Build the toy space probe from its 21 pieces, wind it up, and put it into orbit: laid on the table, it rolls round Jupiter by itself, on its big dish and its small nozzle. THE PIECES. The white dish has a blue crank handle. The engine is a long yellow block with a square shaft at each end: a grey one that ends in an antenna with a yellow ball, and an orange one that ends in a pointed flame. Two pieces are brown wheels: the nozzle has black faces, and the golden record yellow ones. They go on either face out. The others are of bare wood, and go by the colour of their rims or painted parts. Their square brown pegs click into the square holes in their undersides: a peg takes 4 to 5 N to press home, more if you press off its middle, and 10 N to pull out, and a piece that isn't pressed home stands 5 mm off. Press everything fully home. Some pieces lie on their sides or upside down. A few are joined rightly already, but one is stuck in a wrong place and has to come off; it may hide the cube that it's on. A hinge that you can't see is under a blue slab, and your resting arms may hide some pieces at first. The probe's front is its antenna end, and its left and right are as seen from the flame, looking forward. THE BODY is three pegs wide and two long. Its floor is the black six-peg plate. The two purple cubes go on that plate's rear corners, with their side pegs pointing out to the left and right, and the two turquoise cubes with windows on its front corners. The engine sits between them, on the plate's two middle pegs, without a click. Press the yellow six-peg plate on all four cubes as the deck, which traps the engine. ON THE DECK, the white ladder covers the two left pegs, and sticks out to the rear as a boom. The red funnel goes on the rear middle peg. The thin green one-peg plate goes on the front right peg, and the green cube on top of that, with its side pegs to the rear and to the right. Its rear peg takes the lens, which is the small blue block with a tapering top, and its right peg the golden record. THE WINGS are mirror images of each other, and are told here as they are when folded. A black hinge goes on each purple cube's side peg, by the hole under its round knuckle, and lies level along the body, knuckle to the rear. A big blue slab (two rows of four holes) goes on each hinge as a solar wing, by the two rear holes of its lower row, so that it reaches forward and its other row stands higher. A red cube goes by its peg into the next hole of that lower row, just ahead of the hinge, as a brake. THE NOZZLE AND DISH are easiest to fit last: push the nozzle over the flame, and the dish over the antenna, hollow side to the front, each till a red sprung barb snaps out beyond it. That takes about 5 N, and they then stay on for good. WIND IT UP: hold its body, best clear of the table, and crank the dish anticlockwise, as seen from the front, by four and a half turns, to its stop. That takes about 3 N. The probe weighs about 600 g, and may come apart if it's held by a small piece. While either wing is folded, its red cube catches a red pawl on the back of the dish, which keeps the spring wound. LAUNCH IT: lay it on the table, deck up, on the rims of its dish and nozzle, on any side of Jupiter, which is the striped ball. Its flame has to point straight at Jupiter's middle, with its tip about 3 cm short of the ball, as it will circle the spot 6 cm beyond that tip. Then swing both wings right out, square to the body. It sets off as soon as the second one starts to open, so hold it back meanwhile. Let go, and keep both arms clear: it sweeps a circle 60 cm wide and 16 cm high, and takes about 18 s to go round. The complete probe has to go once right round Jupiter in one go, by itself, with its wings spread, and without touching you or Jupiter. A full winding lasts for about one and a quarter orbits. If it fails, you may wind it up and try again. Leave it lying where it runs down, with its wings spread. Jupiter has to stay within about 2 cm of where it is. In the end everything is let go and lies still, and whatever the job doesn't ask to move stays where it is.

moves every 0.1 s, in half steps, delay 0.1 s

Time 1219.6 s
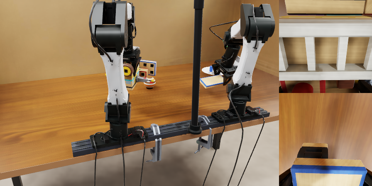C524 R602611542491595529541530414064 L487584492502599511595502470063

R487478513511490505490 L509518492494496495490
R488478515511492505490 L509518492494498495490
R487478513511492505490 L509518492494498495490
R489478512509492506490 L509518492495500496490
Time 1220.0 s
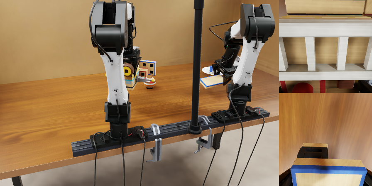C524 R602611543491595530542530415064 L487585492502599511596501471063

R489478512509492506490 L507518493495500496490
R489478512509492506490 L507518493495500496490
R489478512509494506490 L507516493495500496490
R489478512509494506490 L506516491495500496490
R492478513511494505490 L506516491495500496490
R492478513509494503490 L506516491495500496490
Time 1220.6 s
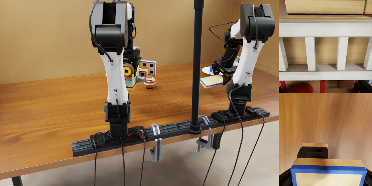C524 R602611543490595530543531415064 L487585492502599511596501472063

R493478512509496503490 L506516491495500496490
R495478513509496503490 L506516491495500496490
R495478513509496503490 L507512493495500496490
R495478513509496503490 L505508497
